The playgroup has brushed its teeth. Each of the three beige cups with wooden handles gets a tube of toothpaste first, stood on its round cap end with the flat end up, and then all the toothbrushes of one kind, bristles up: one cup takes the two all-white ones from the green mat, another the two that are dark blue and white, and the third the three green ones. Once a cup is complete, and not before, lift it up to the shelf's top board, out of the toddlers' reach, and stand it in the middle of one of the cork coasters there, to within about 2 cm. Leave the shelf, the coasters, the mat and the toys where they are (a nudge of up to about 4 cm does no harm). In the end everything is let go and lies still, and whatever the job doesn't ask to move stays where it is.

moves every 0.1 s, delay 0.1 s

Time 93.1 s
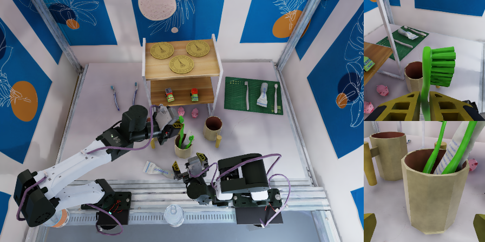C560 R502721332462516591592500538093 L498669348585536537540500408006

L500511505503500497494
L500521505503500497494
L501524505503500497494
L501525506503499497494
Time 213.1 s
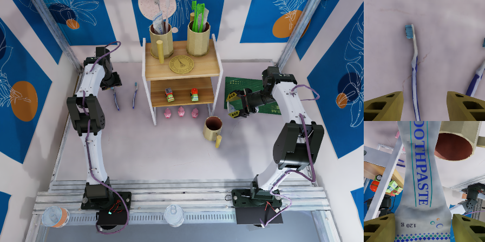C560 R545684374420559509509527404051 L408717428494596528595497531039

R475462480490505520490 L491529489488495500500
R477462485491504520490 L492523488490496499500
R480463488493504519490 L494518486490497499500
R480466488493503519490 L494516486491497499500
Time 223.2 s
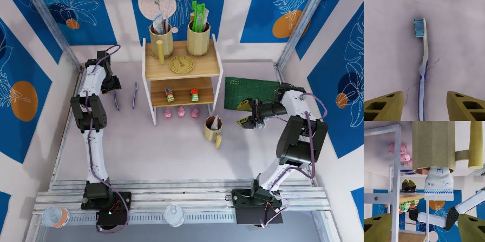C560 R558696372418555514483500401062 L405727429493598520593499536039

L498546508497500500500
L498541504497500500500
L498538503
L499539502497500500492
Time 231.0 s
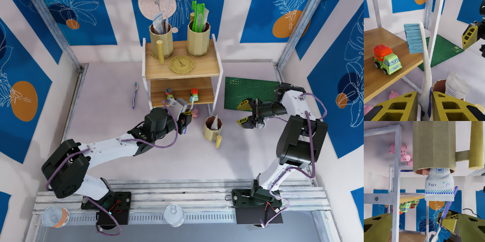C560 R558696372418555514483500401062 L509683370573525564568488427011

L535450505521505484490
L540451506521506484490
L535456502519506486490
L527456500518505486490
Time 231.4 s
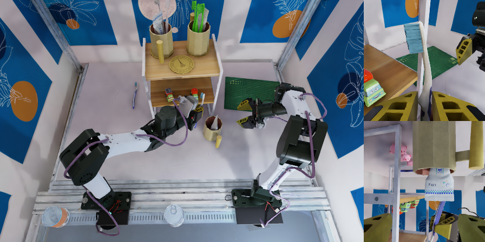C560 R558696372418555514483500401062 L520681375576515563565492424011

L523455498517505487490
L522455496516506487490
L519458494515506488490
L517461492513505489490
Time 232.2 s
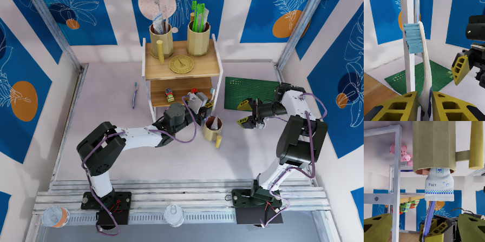C560 R558696372418555514483500401062 L528678379579506561562496421011

L511466490511504490490
L508466489510504491490
L506466488510504491490
L506466488510503491490
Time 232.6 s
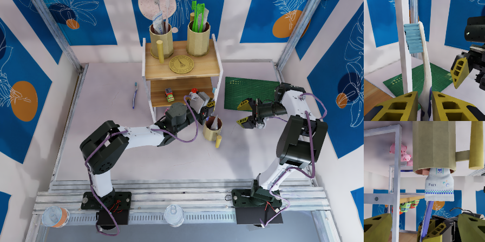C560 R558696372418555514483500401062 L529678379579505561561496421011

L505466488509503491490
L505467489509503491490
L504469491508503492490
L501473494507502493490
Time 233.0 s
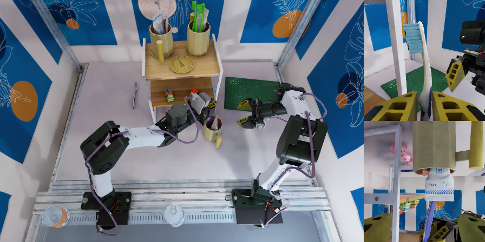C560 R558696372418555514483500401062 L531675377581500559559497419011

L499478496505501494490
L498484497504500496490
L498489498502500497490
L498493498
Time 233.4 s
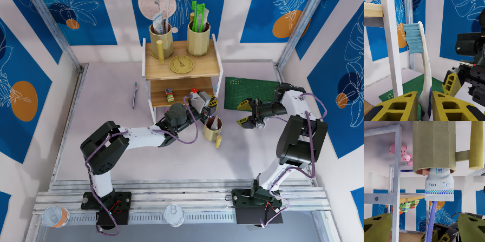C560 R558696372418555514483500401062 L531671376581494558558498419011

L498495499
L498497499
L499498499
hold
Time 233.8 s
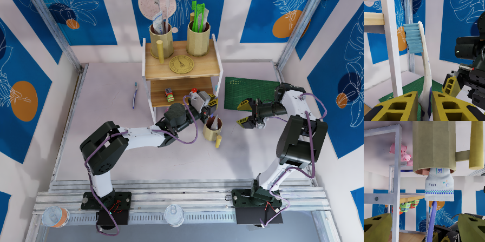C560 R558696372418555514483500401062 L531669376581493558558499419010

hold
L500503500
L499503501
L499503501
L499502501
L500503501
L499503501
L499502501
L500503500
L495507500502499499490
L491511500505498498490
L492521500505498498490
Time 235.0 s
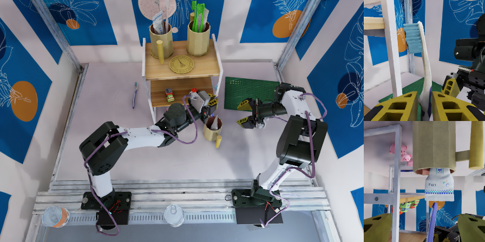C560 R558696372418555514483500401062 L530669376581491558558499419010

L496529501503499499490
L500537502
L501548503
L500554503500499504490
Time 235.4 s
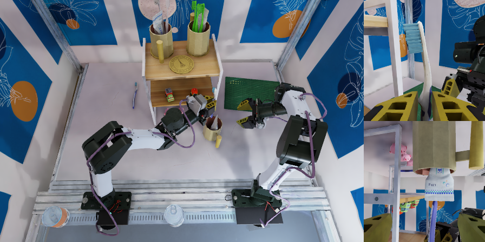C560 R558696372418555514483500401062 L529673375581486558558499419010

L500553503500499504490
L499550503500499503490
L498548503
L498547503500499503490
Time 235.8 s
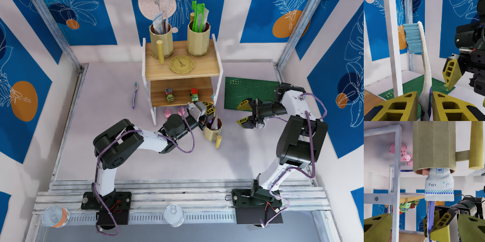C560 R558696372418555514483500401062 L530684375581487558558499419010

L497545503500499503490
L497536502500499503490
L497534502500499503490
L497533503499499504490
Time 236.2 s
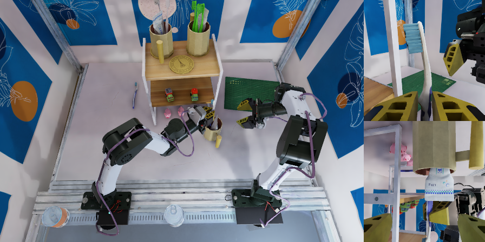C560 R558696372418555514483500401062 L530690375581486558558499419010

L498536503499499504490
L498534503498499505490
L498532503498499505490
L498530503499499505490
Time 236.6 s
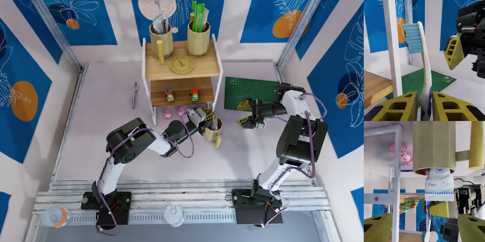C560 R558696372418555514483500401062 L530694375581487558558499419010

L498531503499499505490
L498533503498499505490
L498531503498499505490
L498530503498499505490
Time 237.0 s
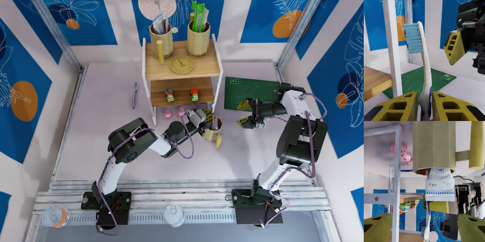C560 R558696372418555514483500401062 L530696376581488558558499419010

L498528503498499505490
L498527503499499505490
L498525503499499504490
L498525503499499504490
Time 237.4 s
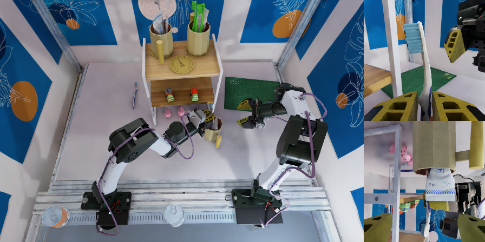C560 R558696372418555514483500401062 L530697376581488558558499419010

L498524503499499504490
L498524503499499504490
L498520503499499504490
L498511503
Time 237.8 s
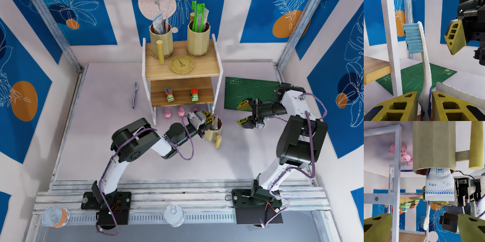C560 R558696372418555514483500401062 L530702376581491558558500419010

L497502502
L497500502
L498500502
hold
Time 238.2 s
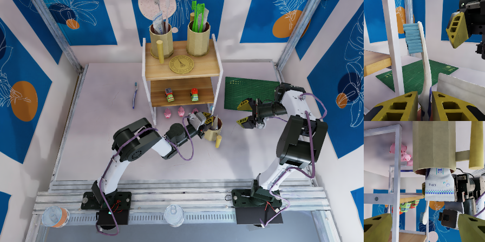C560 R558696372418555514483500401062 L530703376581491558559501419010

hold
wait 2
L500501499499500500514
L500501499499500500515
L500501499499500500512
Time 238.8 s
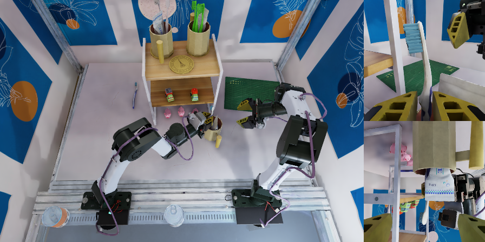C560 R558696372418555514483500401062 L530703376581491559559501419023

hold
hold
hold
L488498491
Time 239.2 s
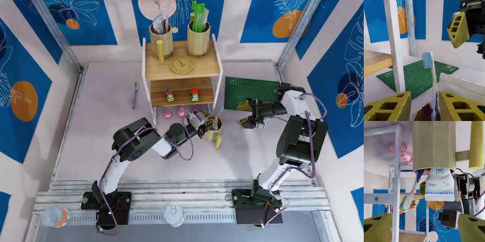C560 R558696372418555514483500401062 L530703376581492559559501419024

L476494483
L476489483
L472476486500498499500
L468470489499496498500
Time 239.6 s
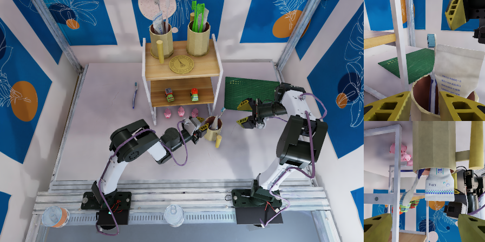C560 R558696372418555514483500401062 L523708371581499559559500419024

L461470488497494499500
L458476493495493500514
L456486498493492501514
L454495501492491502508
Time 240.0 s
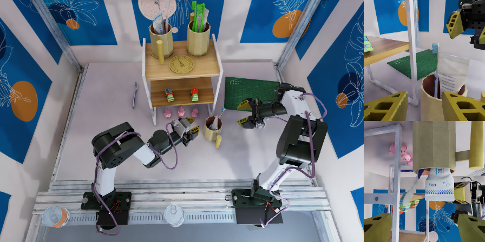C560 R558696372418555514483500401062 L509700366578500562562499422037

L468498503493493502500
L469500503493493501500
L466500503493493501500
L456503502492492502500
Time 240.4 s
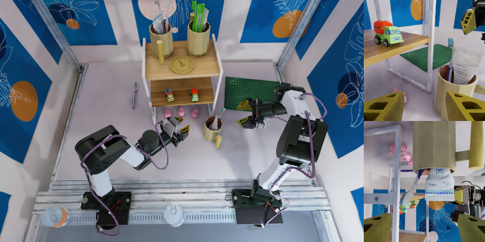C560 R558696372418555514483500401062 L496701366573507568569496427037

L468499502495494501500
L470501501495495501500
L469506500493495501500
L460509499491493502500
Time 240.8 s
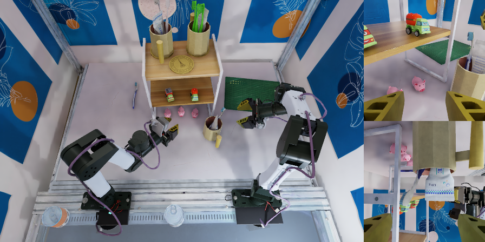C560 R558696372418555514483500401062 L485702367567511573574495433037

L472504499494496501500
L474506500493496501500
L471511501491496502500
L462515502489494503500
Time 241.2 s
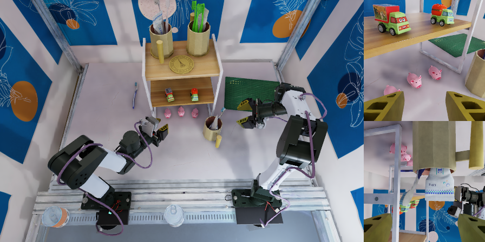C560 R558696372418555514483500401062 L474704368560516578580494440037

L474510500492497501500
L477513503490497502500
L475517505488496503500
L466518510486494503500
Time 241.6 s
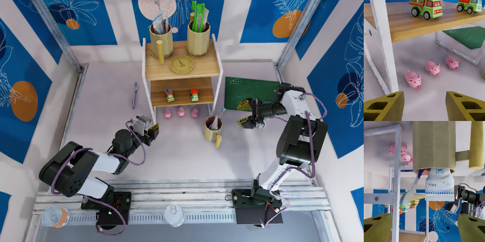C560 R558696372418555514483500401062 L463708371553524581585492447037

L477512506490496502500
L481511510488497502500
L481509517487497503500
L475504525487495503500
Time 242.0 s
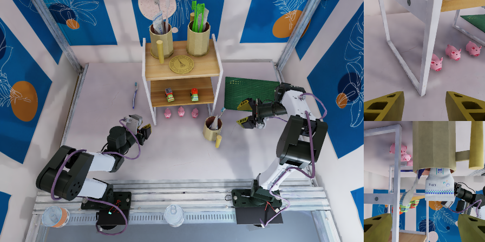C560 R558696372418555514483500401062 L453714374545537582589488456037

L475500530487495504500
L478503530485497505500
L479507528483498505500
L480509529480498505500
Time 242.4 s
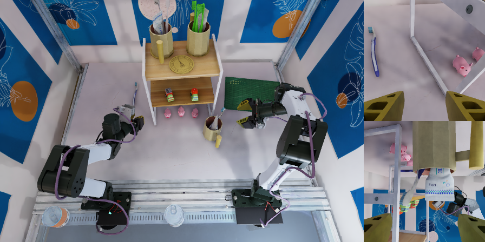C560 R558696372417555514483500401062 L443713387535548581594487467037

L480509529479499505500
L483506527480499504500
L483505528479499504500
L485506527477499505500
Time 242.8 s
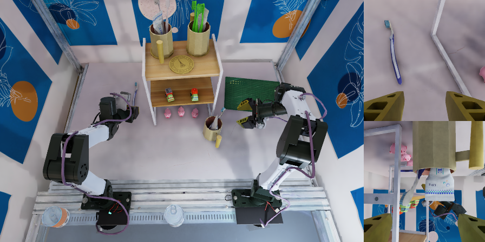C560 R558696372417555514483500401062 L437713397530560574595486473037

L488506523479500504500
L489506523477499505500
L488509523475498506500
L490508515479498505500
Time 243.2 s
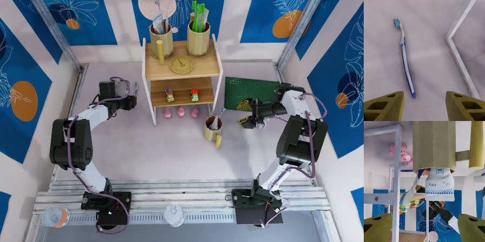C560 R558696372417555514483500401062 L434712410527573563596485477037

L491510513479496507500
L491513512476495508500
L494513521475493510500
L498515519475493510500
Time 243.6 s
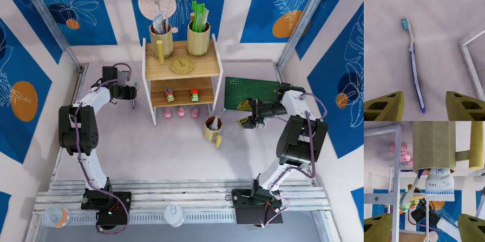C560 R558696372417555514483500401062 L431714422520583553598487483037

L500514502479494508500
L504517494479494507500
L504517491480493507500
L503514498483493506500
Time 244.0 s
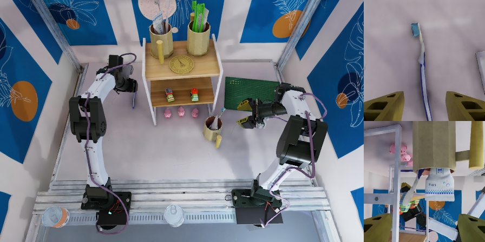C560 R558696372417555514483500401062 L431717428512590541599492489037

L502512494486494505500
L501511491486494505500
L501509491487495505500
L502508494489495504500
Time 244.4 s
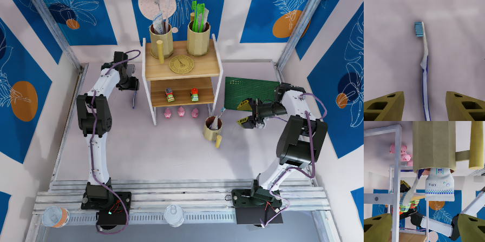C560 R558696372417555514483500401062 L431720431507594535600495494037

L503510491489496504500
L503509488490497504500
L503508489490497504500
L502508490489497504500
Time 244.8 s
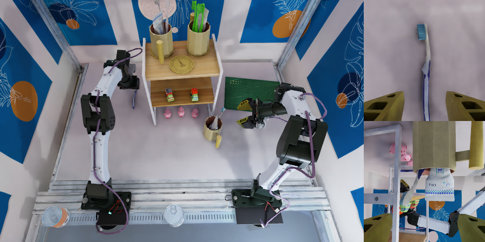C560 R558696372417555514483500401062 L431722432504595531600497497037

L502506491491497503500
L502506488491498503500
L502506483491498502500
L503504486493499502500
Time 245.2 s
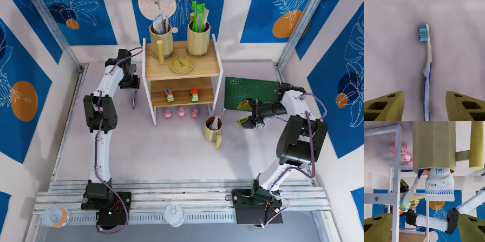C560 R558696372417555514483500401062 L431723433502596528600498498037

L503503488494499502500
L503503488494499502500
L503503489495499502500
L501502492496499501500
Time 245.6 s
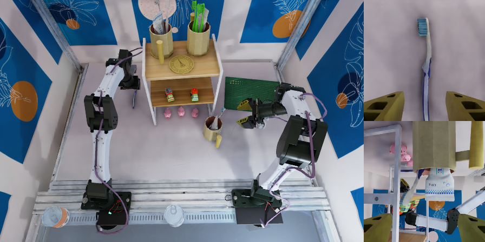C560 R558696372417555514483500401062 L432723431501597525600499499037

L500502495497499501500
L498501497
hold
hold
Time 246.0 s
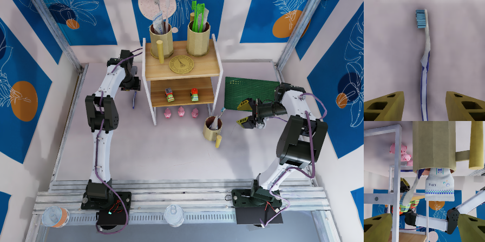C560 R558696372417555514483500401062 L432724429500597523600500500037

hold
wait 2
L501513507
L501527513
L501528514
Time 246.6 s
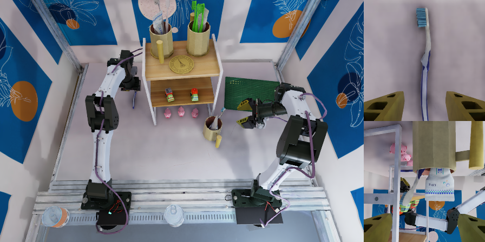C560 R558696372417555514483500401062 L432726430500598522600500500037

L501527514
L501518515503500499500
L502510518505500499500
L502507518506500499500
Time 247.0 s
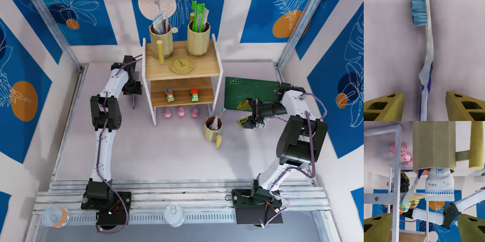C560 R558696372417555514483500401062 L432736432500598519600500500037

L503508514505500499500
L502510510504500499500
L502510509504500499494
L501512506503500499494
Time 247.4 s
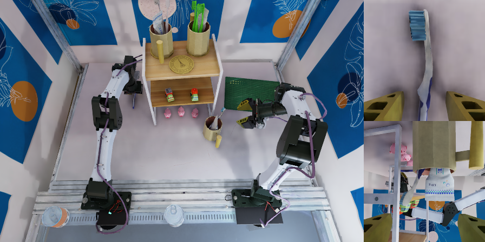C560 R558696372417555514483500401062 L432737434500598522600500500035

L501512503501500500490
L501512501500500500493
L500512499
L500512499
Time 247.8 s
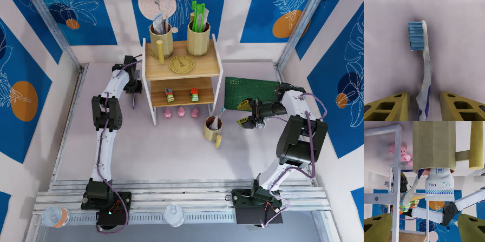C560 R558696372417555514483500401062 L433737435500597524600500500026

L500512499
L500512499
L499512498499500500473
L499511497498500500473
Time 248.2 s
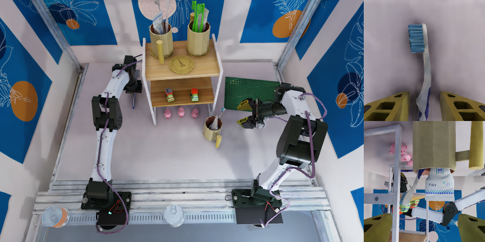C560 R558696372417555514483500401062 L433737436500597525600500500011

L500500500500500500489
L500500500500500500489
L499500500500500500489
hold
L500492500
L500485500
L502464493503501499490
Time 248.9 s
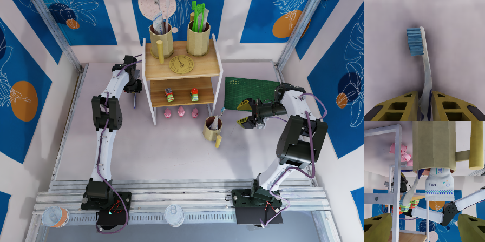C560 R558696372417555514483500401062 L433737436500597525600500500011

L503444487506502498490
L504425477510503497490
L504426487512503497490
L507414492518504495490
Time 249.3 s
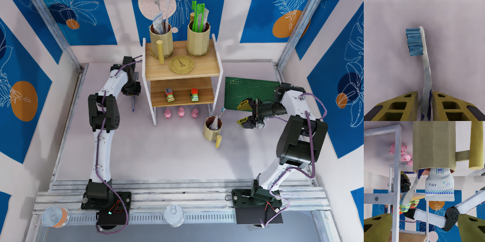C560 R558696372417555514483500401062 L432730427500598521600500500011

L508413490521504494490
L508415475520505494490
L509428485518505495490
L511425486521506494490
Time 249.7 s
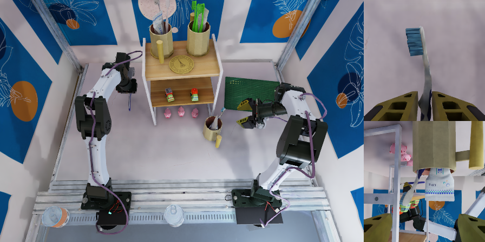C560 R558696372417555514483500401062 L432712419502595532600498499011

L512426481522506494490
L514425465521507494490
L514433479519506495490
L517428480522507494490
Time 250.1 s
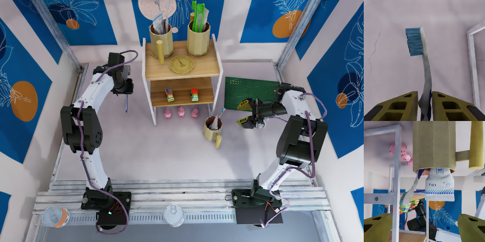C560 R558696372417555514483500401062 L433698409505590544600496497011

L518431474522507494490
L519431459521507493490
L522423455524508493490
L518434472522507493490
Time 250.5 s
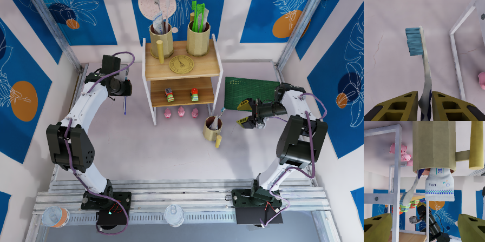C560 R558696372417555514483500401062 L436684398509583555600494492011

L518438471521506493490
L519443466521506492490
L523442454522507491490
L527432447526509490490
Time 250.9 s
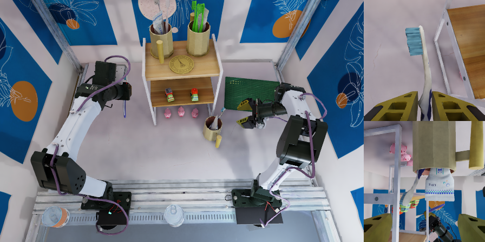C560 R558696372417555514483500401062 L442673386516574565599492486011

L519440466523506491490
L519444467523506491490
L522455473522507491490
L526458470523508491490
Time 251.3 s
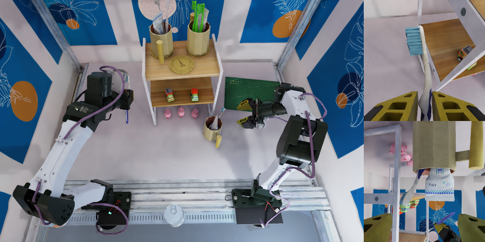C560 R558696372417555514483500401062 L449661374526561575596488476011

L525454474523508490490
L528454484525507489490
L534458492525507488490
L535464495523507488490
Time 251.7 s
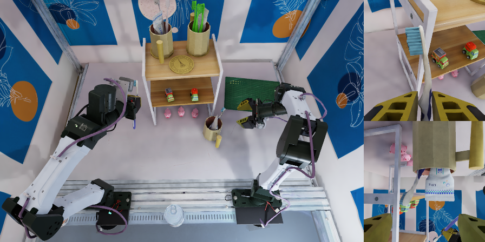C560 R558696372417555514483500401062 L460656366538549579592488463011

L536466500522506488490
L536465505522504487490
L539467507522505487490
L528469507519503488490
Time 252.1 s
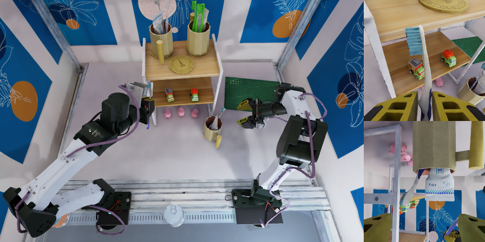C560 R558696372417555514483500401062 L473657366547538579588488453011

L527471507518502488490
L530471506518503488490
L539474506518505488490
L528475504516503490490
